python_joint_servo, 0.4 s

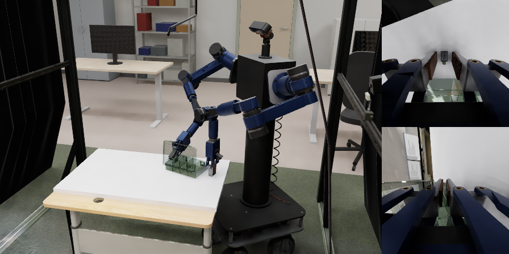R joints 133 -62 96 132 46 -157, 454 -78 39, 72 61 -34, -22 -27 -94, 5. L joints 13 70 -87 100 -68 -32, 297 130 15, 0 0 -100, 77 64 0, 27. Camera 980 1676 882, -32 -88 -34, -94 34 0
right.servo_j([2.321, -1.091, 1.682, 2.296, 0.797, -2.740])
right.gripper.move(0.005)
left.servo_j([0.233, 1.226, -1.523, 1.746, -1.183, -0.551])
left.gripper.move(0.027)

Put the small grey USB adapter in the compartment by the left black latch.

right.servo_j([2.320, -1.090, 1.684, 2.295, 0.792, -2.737])
right.gripper.move(0.000)
left.servo_j([0.238, 1.232, -1.516, 1.749, -1.181, -0.548])
left.gripper.move(0.026)
